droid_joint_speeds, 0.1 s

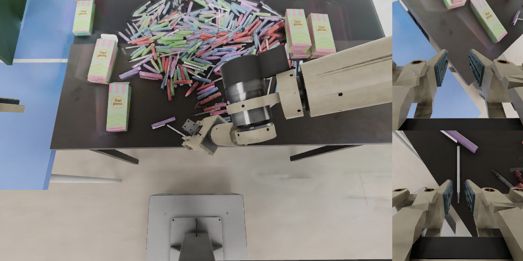R joints 17 109 146 69 -113 40 50, 448 21 41, 23 35 -91, 84 -54 0, 18. L joints -93 1 73 -117 -110 57 15, 515 489 127, 23 -50 -84, -58 -76 29, 30. Base. Head 0 74. Camera 305 0 592, 28 0 -96, -1 -100 0

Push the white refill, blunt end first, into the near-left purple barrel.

[-0.11, 0.04, -0.02, -0.14, 0.00, -0.02, -0.07, 0.76, 0.00, 0.00, 0.00, 0.00, 0.00, 0.00, 0.00, 0.61, 0.000, 0.000, 0.00, 0.00, 0.00]
